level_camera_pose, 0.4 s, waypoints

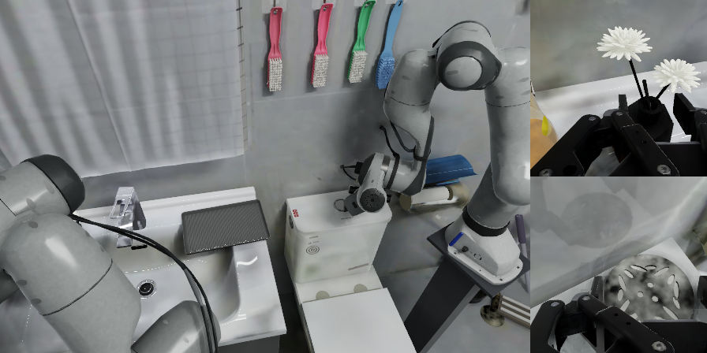R 388 1016 933, 25 67 70, 94 0 -33, 87. L -601 904 694, 8 41 91, 100 -1 -8, 47. Camera 966, 0 71 71, 100 0 0
R597754483525567570594500467087 L350726424508541591600499492047

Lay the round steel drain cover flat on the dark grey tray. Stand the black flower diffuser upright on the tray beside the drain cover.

R597755484525567570594500467083 L350726425508541591600499492042
